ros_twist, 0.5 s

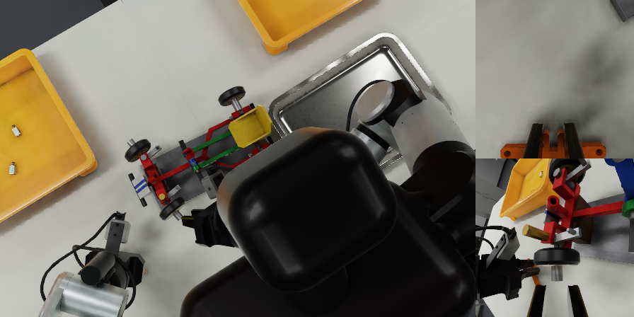R 217 88 106, 56 61 -56, 12 -73 -68, 21. L 231 264 15, 22 -19 -96, -65 -76 0, 20. Camera 89 63 1285, 15 -9 -98, -53 -85 0

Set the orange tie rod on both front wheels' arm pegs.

right_twist: {linear: {x: 0.000, y: 0.000, z: 0.000}, angular: {x: 0.00, y: 0.00, z: 0.00}}
right_gripper: {position: 0.020}
left_twist: {linear: {x: -0.001, y: -0.001, z: 0.041}, angular: {x: 0.00, y: 0.00, z: 0.00}}
left_gripper: {position: 0.000}
